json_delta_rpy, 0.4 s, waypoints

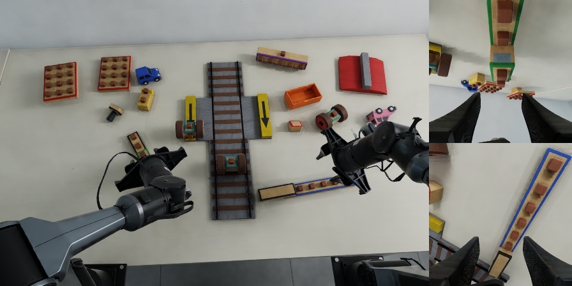R 254 -253 92, 15 21 -97, -86 -46 -23, 57. L 275 191 124, 63 36 -69, -49 87 1, 55. Camera -25 34 827, 43 -1 -90, -3 -100 0

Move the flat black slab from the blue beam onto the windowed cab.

{"right": {"position": {"x": -24.3, "y": 20.7, "z": 12.3}, "rotation": {"roll": 14.3, "pitch": 19.8, "yaw": -12.0}, "grip": 0.56}, "left": {"position": {"x": 0.1, "y": 0.1, "z": -1.8}, "rotation": {"roll": 0.1, "pitch": 0.4, "yaw": -0.3}, "grip": 0.56}}
